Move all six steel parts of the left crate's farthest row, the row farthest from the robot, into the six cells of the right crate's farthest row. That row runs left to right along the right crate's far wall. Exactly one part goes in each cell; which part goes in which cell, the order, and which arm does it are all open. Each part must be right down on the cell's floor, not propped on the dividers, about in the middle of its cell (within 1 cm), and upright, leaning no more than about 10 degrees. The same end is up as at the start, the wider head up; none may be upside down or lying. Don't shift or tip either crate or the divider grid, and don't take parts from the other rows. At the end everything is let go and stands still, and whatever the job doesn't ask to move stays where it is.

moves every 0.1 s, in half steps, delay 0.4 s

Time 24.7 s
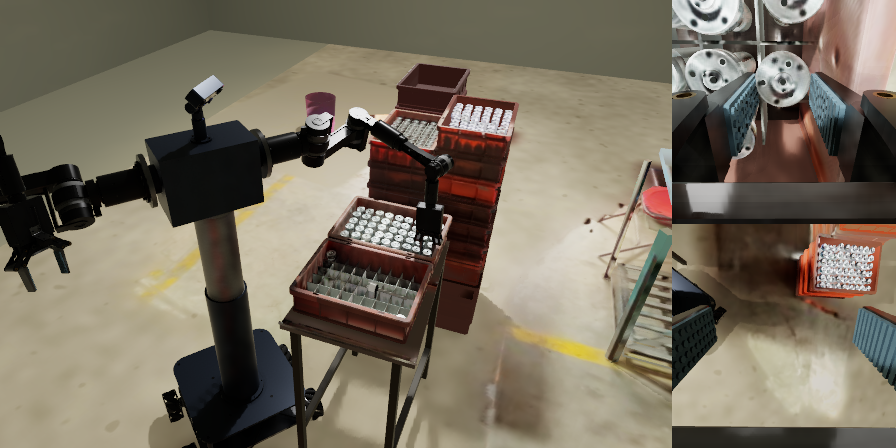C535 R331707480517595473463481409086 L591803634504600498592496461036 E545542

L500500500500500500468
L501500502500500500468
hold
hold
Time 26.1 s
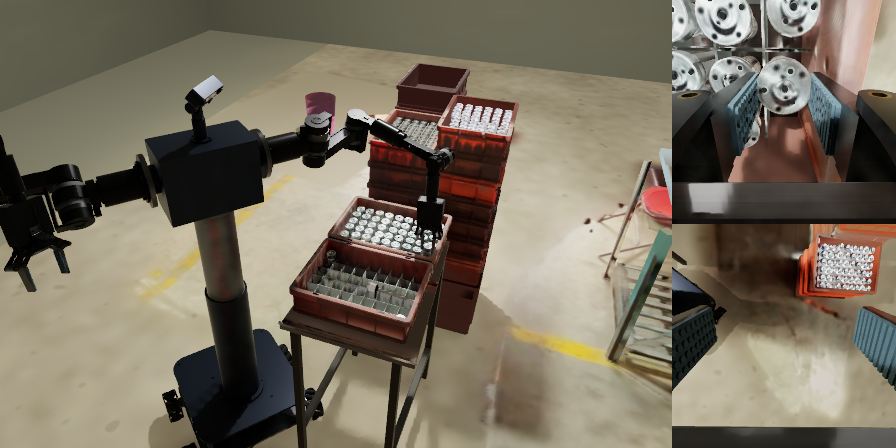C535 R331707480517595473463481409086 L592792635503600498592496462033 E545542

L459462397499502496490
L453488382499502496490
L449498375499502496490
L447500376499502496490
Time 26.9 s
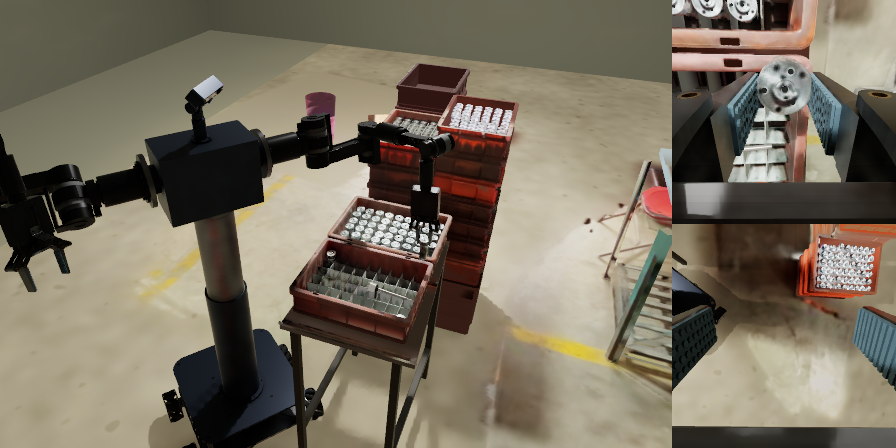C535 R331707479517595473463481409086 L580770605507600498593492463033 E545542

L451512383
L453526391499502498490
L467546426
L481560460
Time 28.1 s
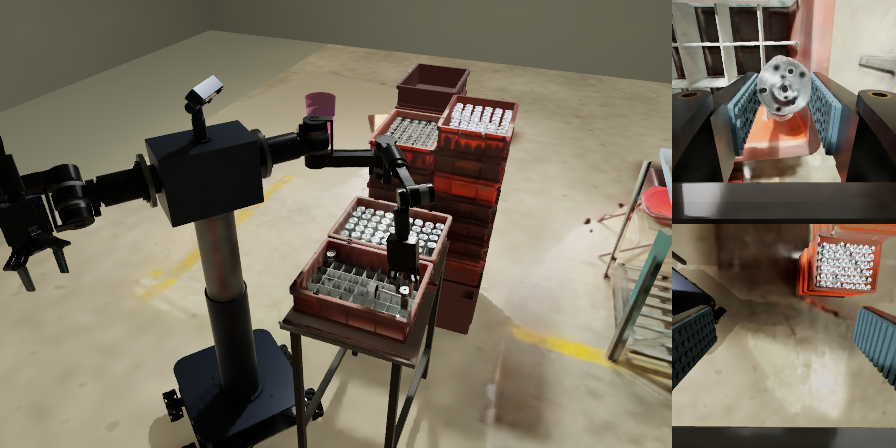C535 R330707480517595473463481409086 L559783557510599497591490461033 E545542

L500534500
L500548500
L500554500
L500556500
L500550500
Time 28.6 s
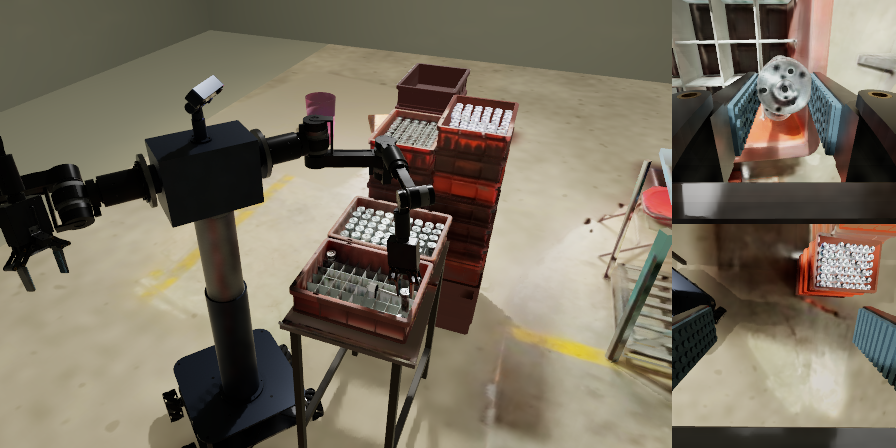C535 R330707480517595473463481409086 L559785556510599496591489461033 E545542

L499542502
L498530501
L498520501
L500512500
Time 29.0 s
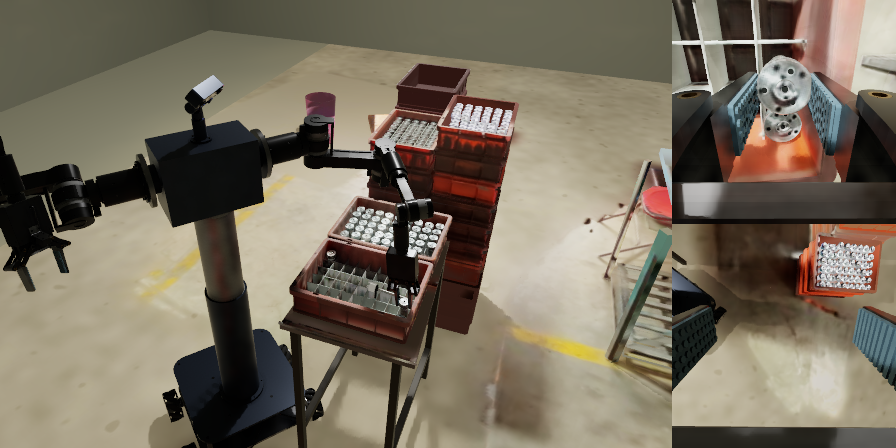C535 R330707480517595473463481409086 L559797556510599497591489461033 E545542

L502508501
L499504502499500498514
L498500501499500498506
L498500501500500500505
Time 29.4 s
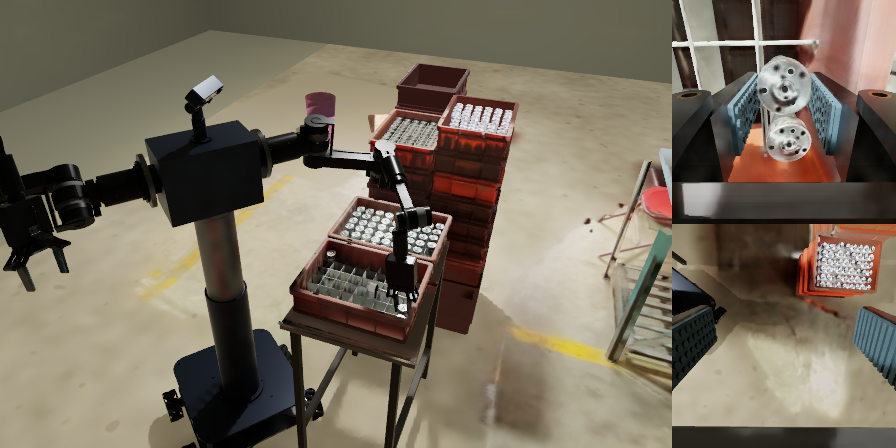C535 R330707480517595473463481409086 L559803557510599497591490461033 E545542

hold
hold
hold
L498486501
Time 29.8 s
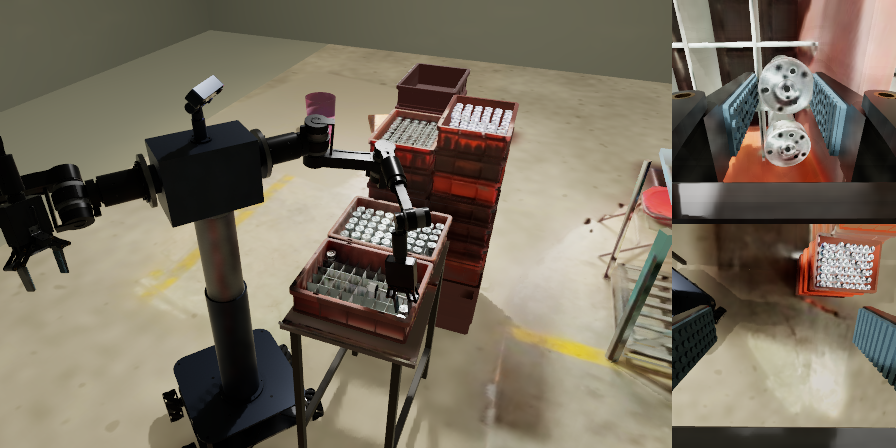C535 R330707480517595473463481409086 L559804557511599497591489461037 E545542

L498472501
L501448512500500500487
L507428523500500500487
L523442558501498502491
L538460591
L551480614501498502500
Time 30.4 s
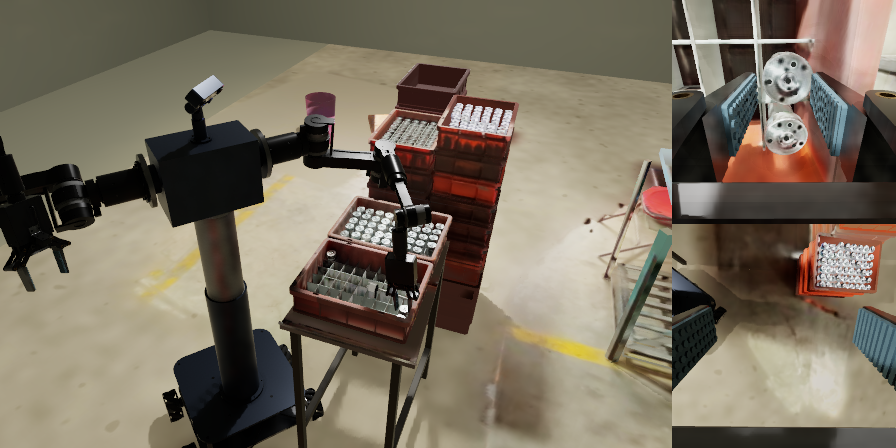C535 R330707480517595473463481409086 L560797557511599496591488461033 E545542

L554494618501500504500
L555500622
L556500625501496504500
L554500626502496506500
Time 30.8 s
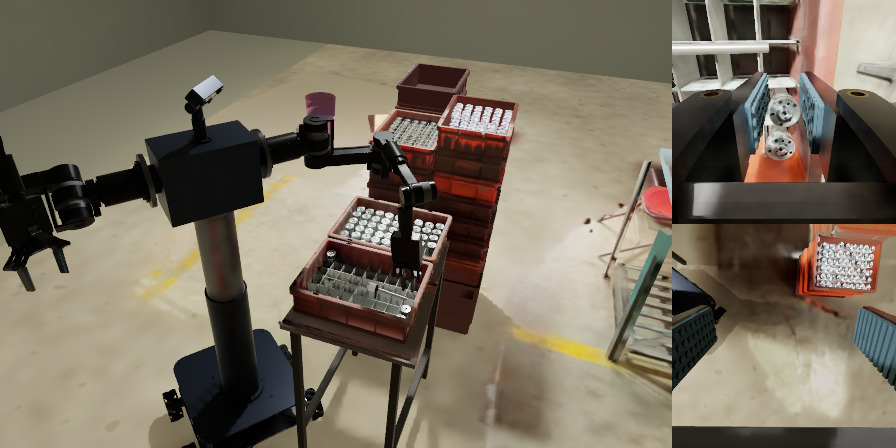C535 R330707480517595473462481409086 L565788571510599496592489461022 E545542

L554500624
L554500624501496504500
L551500623
L550508617
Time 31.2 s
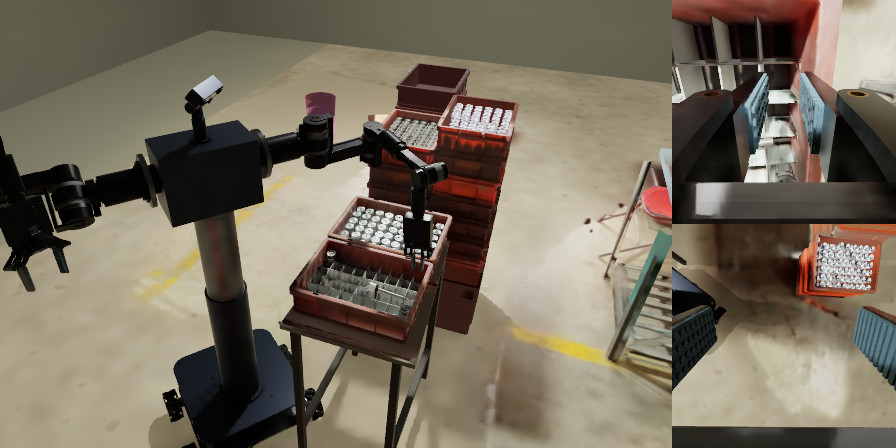C535 R330707480517595473463481409086 L577788597508600497592492461022 E545542

L548514611501498502500
L536530583
L523544554
L509540531
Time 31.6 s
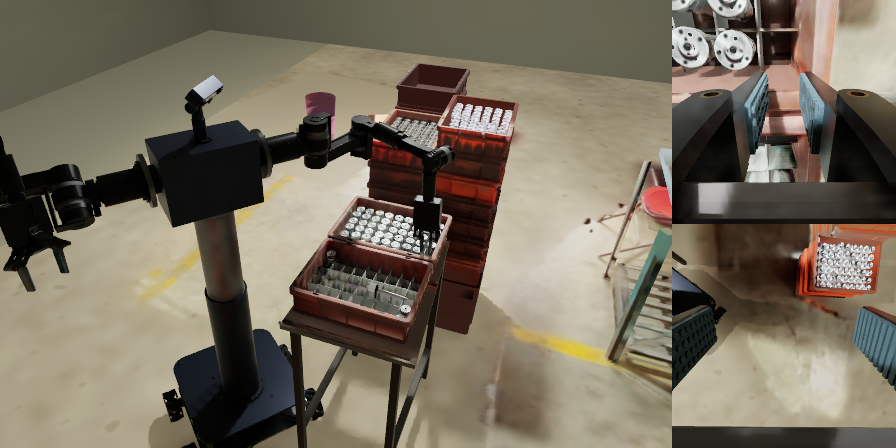C535 R331707480517595473463481409086 L589788626505600498592494460022 E545542

L503530510
L500514500
hold
hold
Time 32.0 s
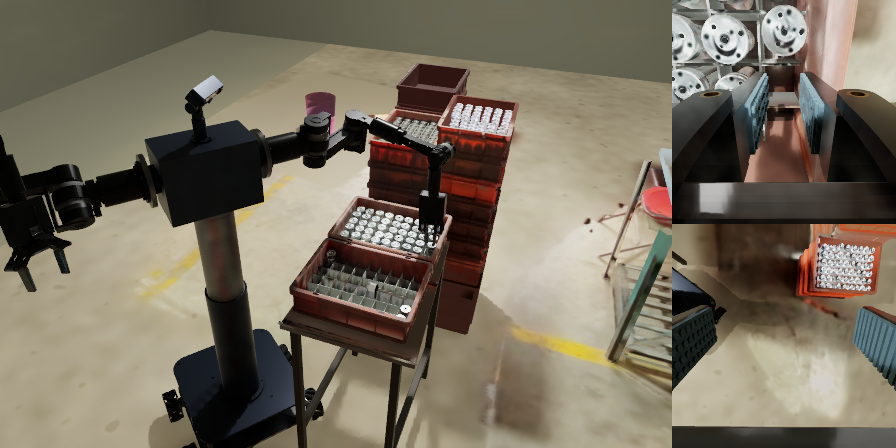C535 R331707479517595473463481409086 L594795639504600498592495462022 E545542

hold
L499510496
L500520494
L499522496
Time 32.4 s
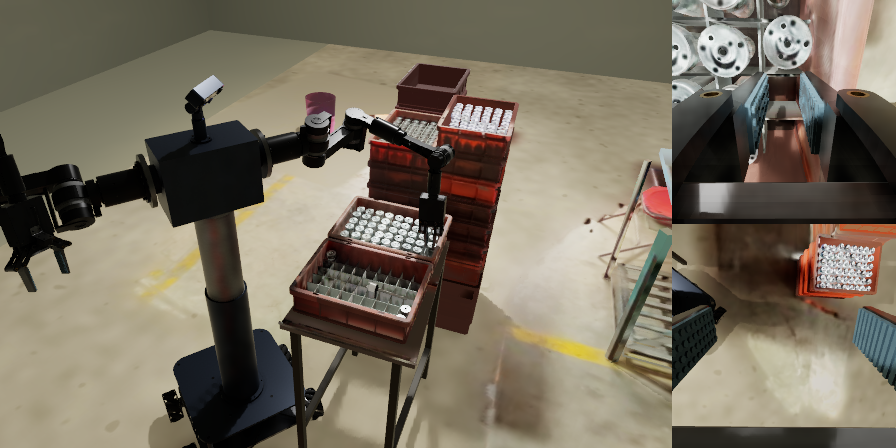C535 R331707479517595473463481409086 L594797640504600498592495462022 E545542

L499522502
L501514512501500502515
L502504522501500502515
L504500524500500500511
L506502521
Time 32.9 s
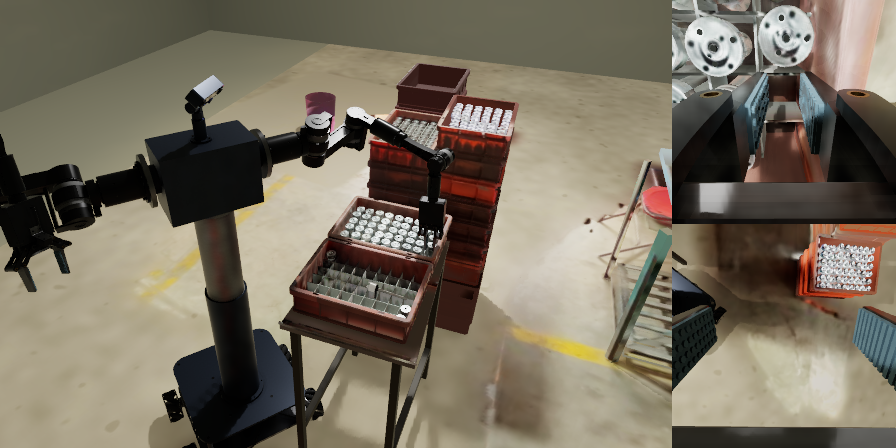C535 R331707479517595473463481409086 L594801639504600498592495462022 E545542

L506506513
L505510509
L502510508
L502510508
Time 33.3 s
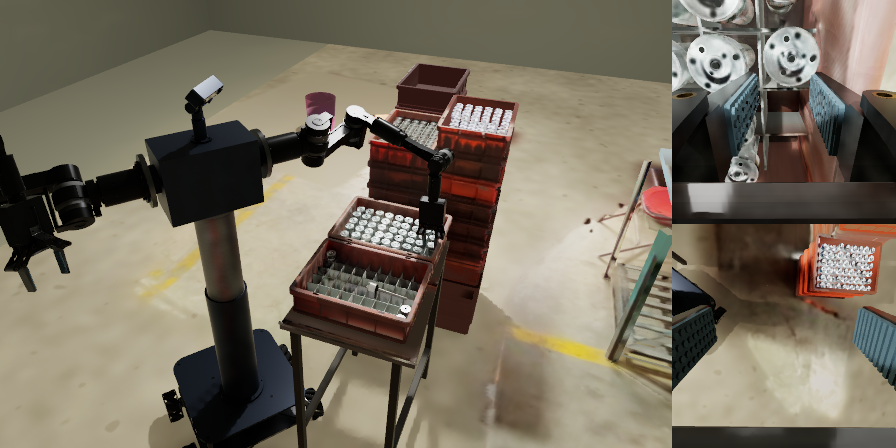C535 R331707479517595473463481409086 L595802643504600498592496461035 E545542

L503506512
L505500511
L505496509
L502496508
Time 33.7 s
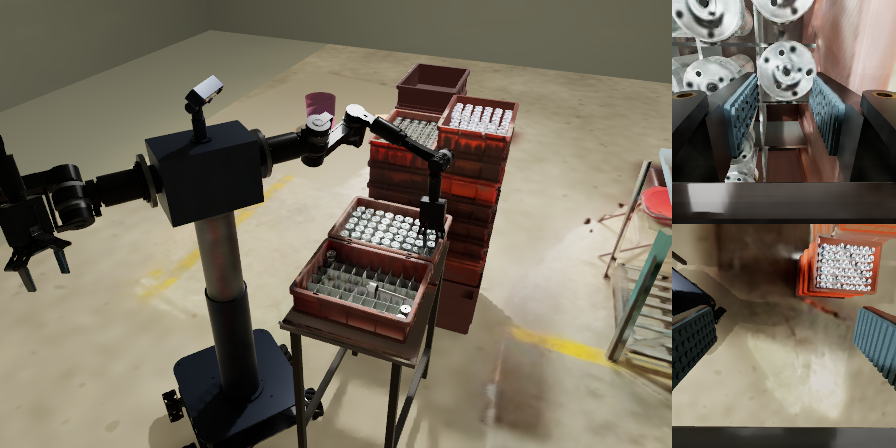C535 R331707479517595473463481409086 L596804645504600498592495462035 E545542

L502498506500500500465
L501500502500500500465
L500500500500500500469
L500500500500500500469
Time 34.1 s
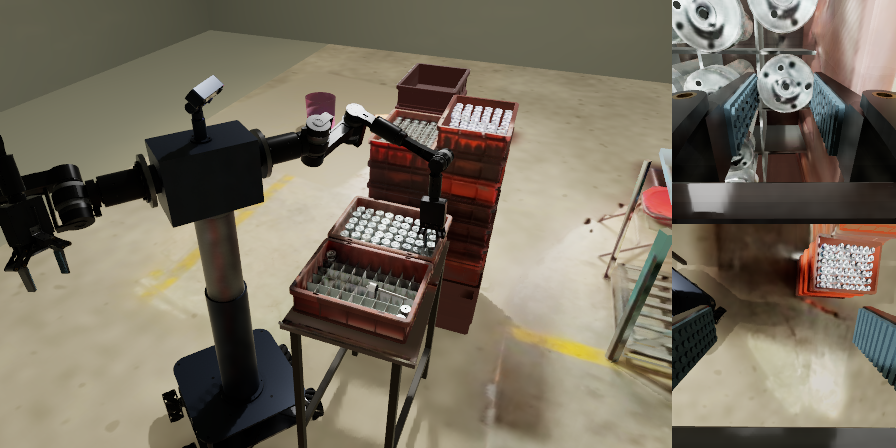C535 R331707480517595473463481409086 L597804646504600498592496462035 E545542

L500500500500500500469
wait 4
L500484500
L500470500
L500436500
L500406500
L498392492
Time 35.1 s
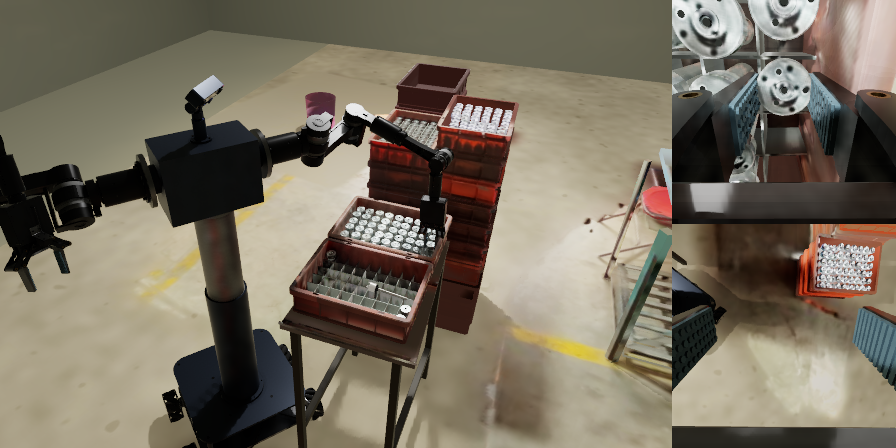C535 R331707480517595473463481409086 L597803647503600498592496462032 E545542

L498382484
L483408453
L468436422
L459466395501500498490
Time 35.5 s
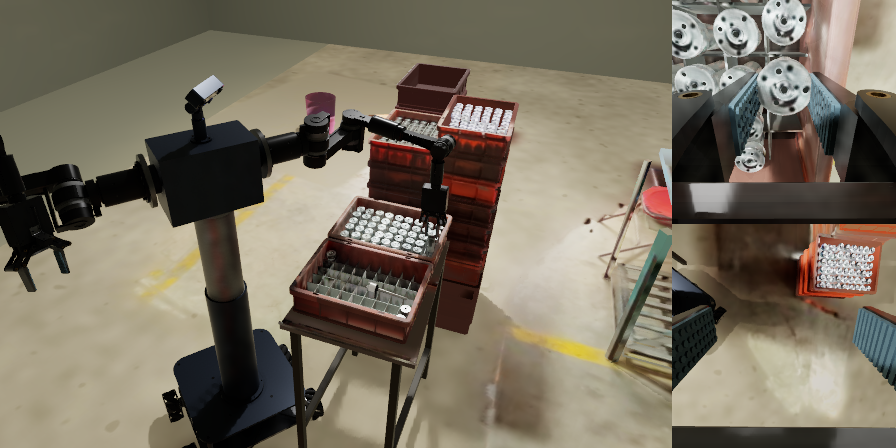C535 R331707479517595473463481409086 L596785647503600499592497461032 E545542

L452488380
L448496373
L449500375
L449502375502502499490
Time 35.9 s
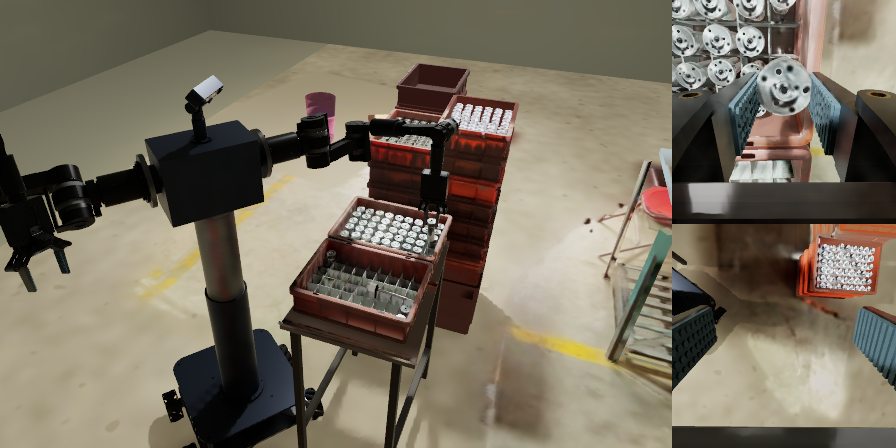C535 R331707479517595473463481409086 L592771636504600499593496463032 E545542

L447500376
L447500376501504498490
L447500376
L450512379
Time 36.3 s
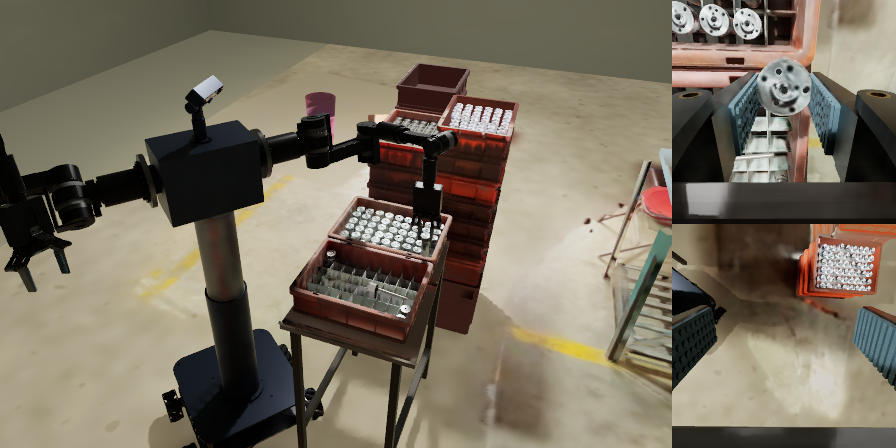C535 R331707479517595473463481409086 L580769606505600500593495463032 E545542

L452526385502502499490
L467546424
L480560458
L491548482
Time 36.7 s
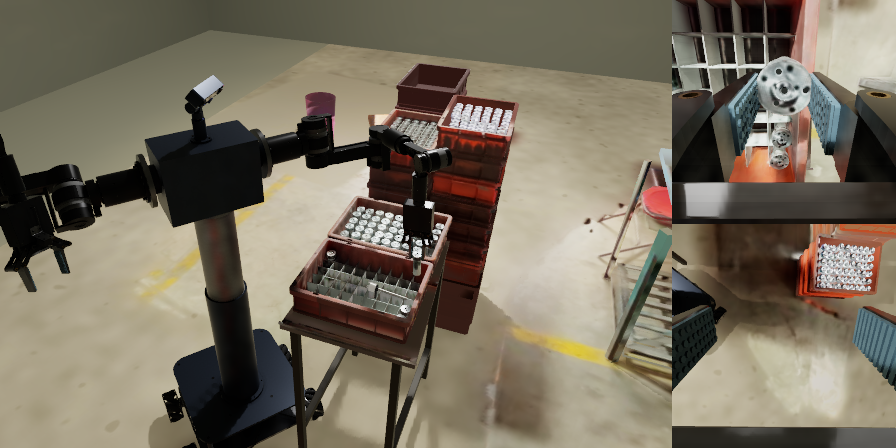C535 R331707479517595473463481409086 L570770580506600500592494462032 E545542

L496532495
L500516500
hold
hold
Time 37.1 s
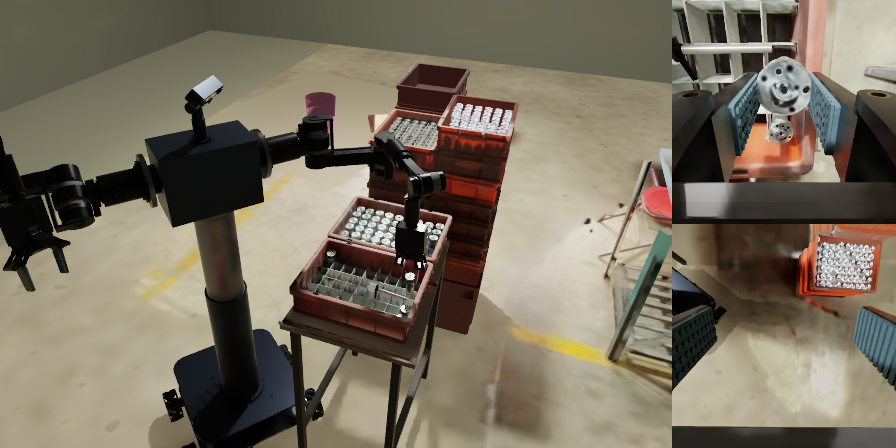C535 R330707480517595473462481409086 L563781567505600501592496461032 E545542

hold
L500510500
L502518499
L501534502
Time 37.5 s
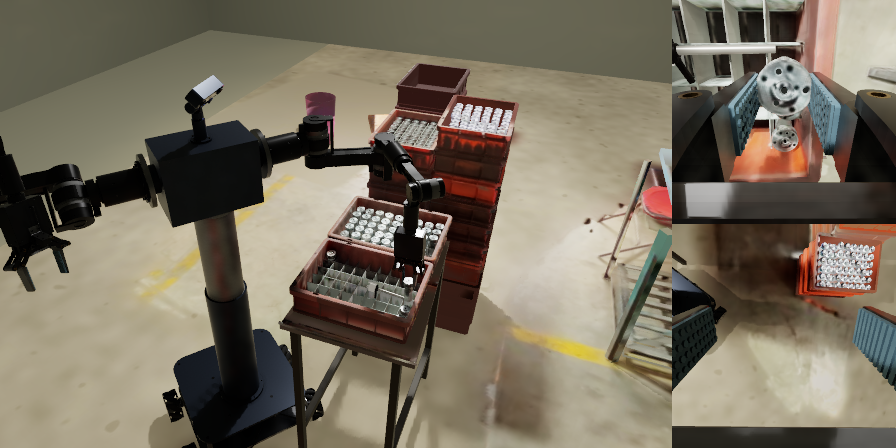C535 R330707480517595473463481409086 L563783568505600502592496461032 E545542

L500546500
L500554500
L501558502
L499550502
L498542501
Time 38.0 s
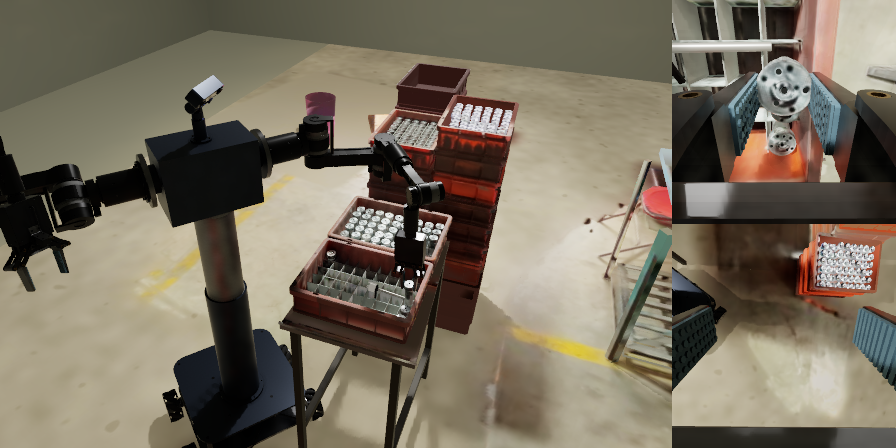C535 R330707480517595473463481409086 L564789567506600501592495461032 E545542

L498530501
L500520500
L500512500
L500508500
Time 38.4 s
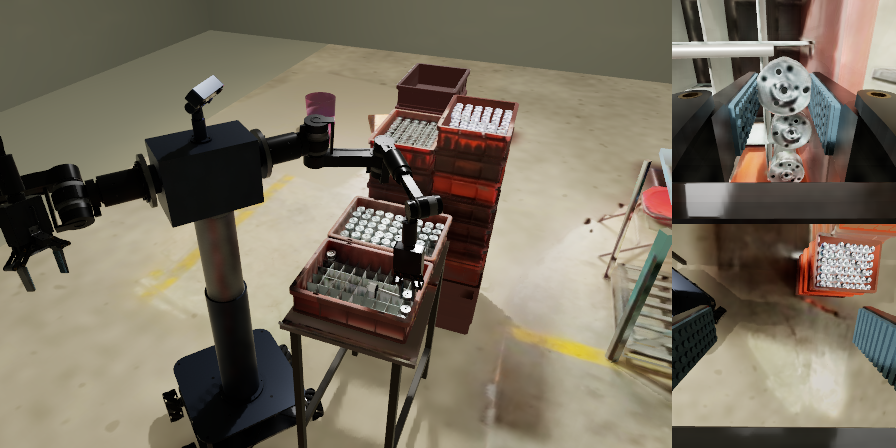C535 R330707480517595473463481409086 L564799568505600501592496461032 E545542

L498504501500500500514
L498502501500500500506
L498500501500500500505
hold
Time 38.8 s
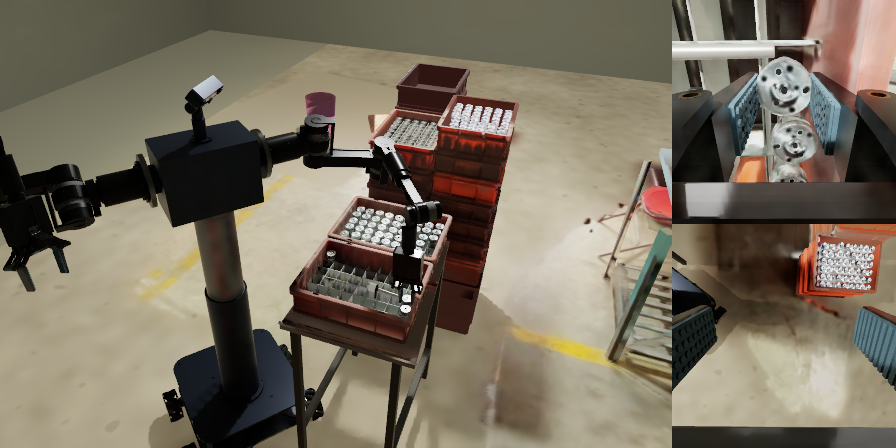C535 R330707480517595473463481409086 L563803568505600502592496461032 E545542

hold
hold
L500486500
L499472502
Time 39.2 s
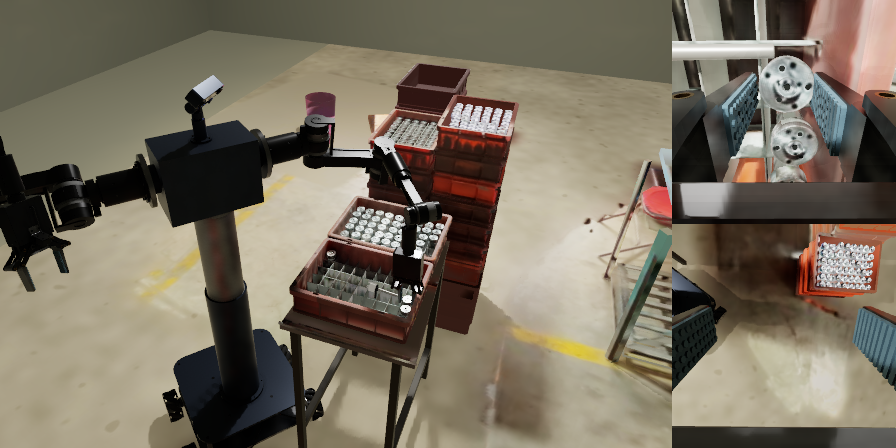C535 R330707480517595473463481409086 L564803568505600502592496461037 E545542

L501448512500500500487
L505430524500500500487
L523444560500500500492
L541462592
L550480611
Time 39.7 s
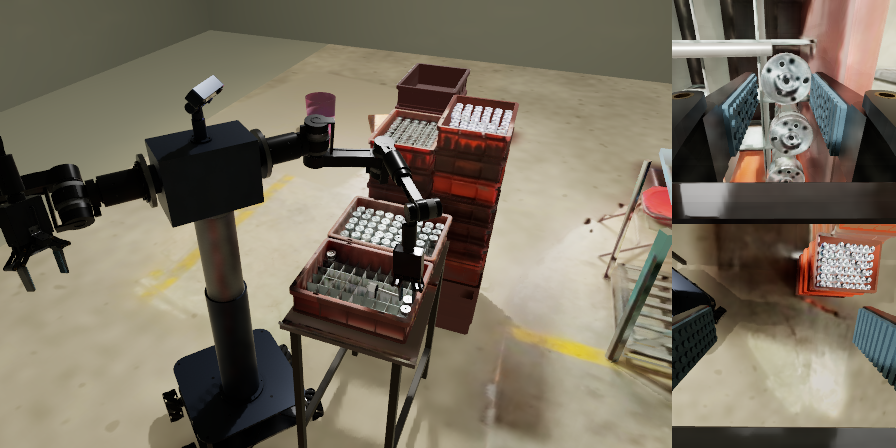C535 R330707480517595473463481409086 L564797568506600501592495462033 E545542

L555494620498498501500
L556500625
L556500625
L554500624499498502500
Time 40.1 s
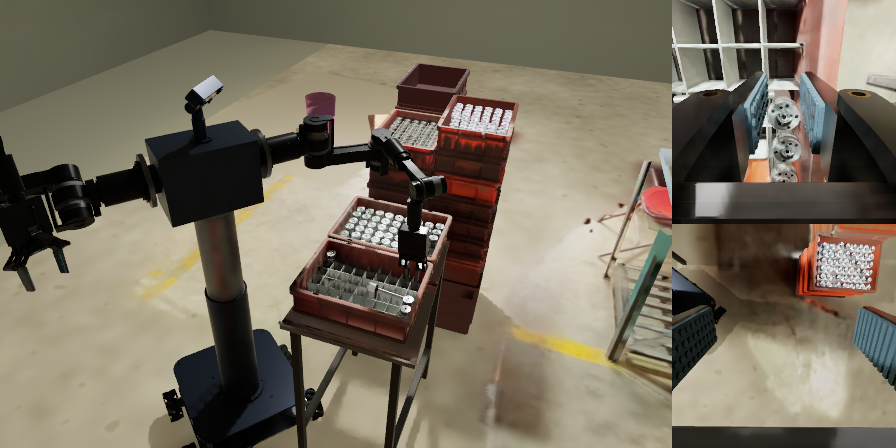C535 R330707480517595473463481409086 L571788585506600501592495461022 E545542

L553500622
L554500624
L553500620
L552506616498498501500
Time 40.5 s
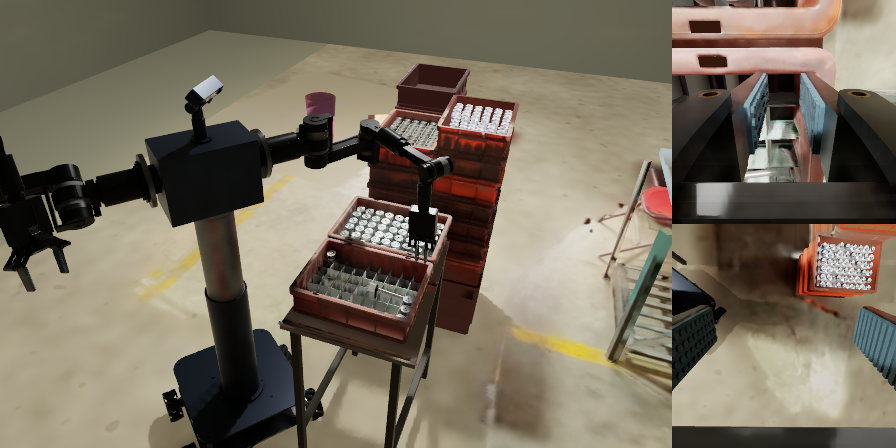C535 R331707480517595473463481409086 L583787612505600500592495460022 E545542

L548514611
L534530584
L522542556
L511538530
